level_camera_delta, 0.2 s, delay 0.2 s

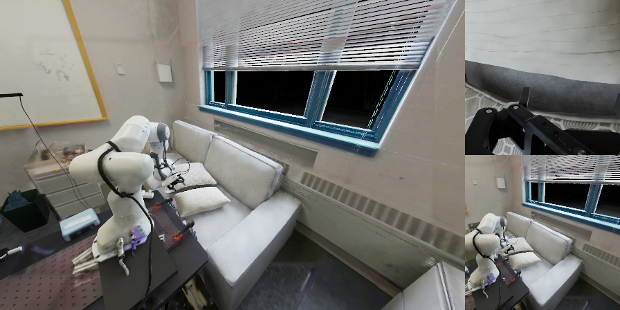R -431 868 1052, 48 87 15, -81 50 -31, 87. Camera 996, 2 44 90, 100 -4 0

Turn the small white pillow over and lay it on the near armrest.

R507546518504499497500
